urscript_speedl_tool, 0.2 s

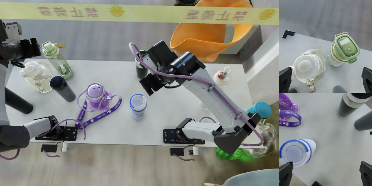R 57 646 354, -27 91 32, 77 0 64, 88. L -469 598 478, -15 72 68, 98 0 22, 90. Camera 926, 0 91 42, 100 0 0

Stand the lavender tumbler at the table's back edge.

speedl(in_tool([-0.092, -0.120, -0.001, 0.15, 0.13, -0.33]), a=5) # right
rq_move(0) # right
speedl(in_tool([0.000, 0.000, 0.000, 0.00, 0.00, 0.00]), a=5) # left
rq_move(0) # left
